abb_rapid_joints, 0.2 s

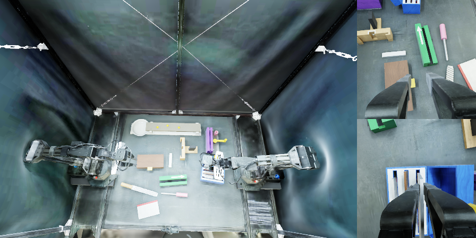R joints 0 -30 50 -6 43 14, 10 -191 148, 7 44 -89, 99 -15 0, 4. L joints -2 -50 40 1 50 -1, -4 209 302, -2 -76 -65, -100 4 -1, 18. Camera -218 -1 1239, 44 -1 -90, 2 -100 2
T_ROB_R: MoveAbsJ [0.4,-29.8,49.6,-6.4,43.1,14.4], vmax, fine, tool0;
T_ROB_R: g_MoveTo 3.7;
T_ROB_L: MoveAbsJ [-2.4,-49.9,40.1,1.5,50.1,-0.9], vmax, fine, tool0;
T_ROB_L: g_MoveTo 17.9;

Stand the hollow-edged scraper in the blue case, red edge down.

T_ROB_R: MoveAbsJ [0.3,-25.5,49.8,-6.2,43.0,13.7], vmax, fine, tool0;
T_ROB_R: g_MoveTo 0.0;
T_ROB_L: g_MoveTo 18.2;
